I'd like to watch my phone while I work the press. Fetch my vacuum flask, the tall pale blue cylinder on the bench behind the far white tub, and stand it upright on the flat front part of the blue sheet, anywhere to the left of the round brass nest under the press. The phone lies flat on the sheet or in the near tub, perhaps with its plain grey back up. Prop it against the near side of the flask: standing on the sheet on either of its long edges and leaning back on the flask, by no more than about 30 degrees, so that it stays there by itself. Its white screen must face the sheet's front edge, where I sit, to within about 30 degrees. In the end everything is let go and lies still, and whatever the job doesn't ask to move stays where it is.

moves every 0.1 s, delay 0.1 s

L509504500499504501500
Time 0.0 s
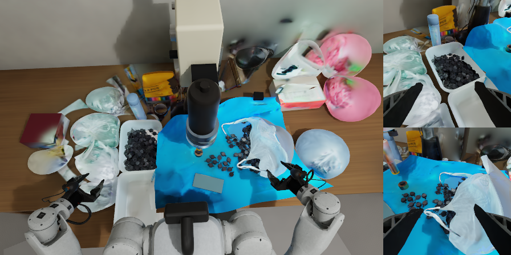C562 R589732322464557574590501543082e581737215 L389733311527559577594502466083e410735204

L518508500498507501500
L535515501495513503500
L547521501493518505500e484474489
L557524500492522506500e478467490
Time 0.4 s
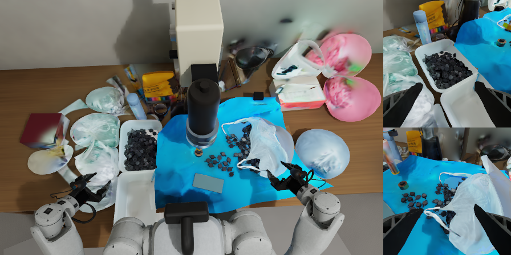C562 R589732322464557574590501543082e581737215 L398736312534562571589503454083e408732204

L560529497491523506500
L562527499492523506500
L561524500493522507500e466476520
L562522499494522508500e462475529
